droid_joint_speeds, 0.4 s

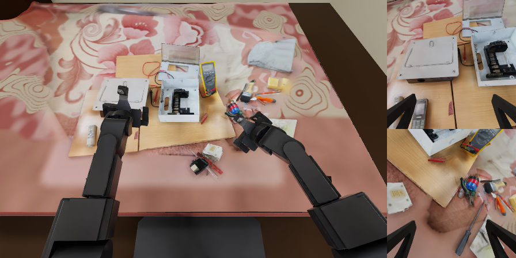R joints -6 19 20 -88 9 25 37, 545 -166 179, 65 21 -73, 67 -61 42, 94. L joints 5 -8 -1 86 -1 0 -35, 605 262 231, 83 8 -55, 0 -99 -16, 99. Torso joints 100. Base. Camera 218 27 751, 50 0 -87, 0 -100 0

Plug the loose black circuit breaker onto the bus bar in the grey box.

[-0.15, 0.05, 0.32, 0.00, 0.12, 0.37, 0.07, 0.12, 0.00, 0.00, 0.00, 0.00, 0.00, 0.00, 0.00, 0.01, 0.000, 0.000, 0.000, 0.000]
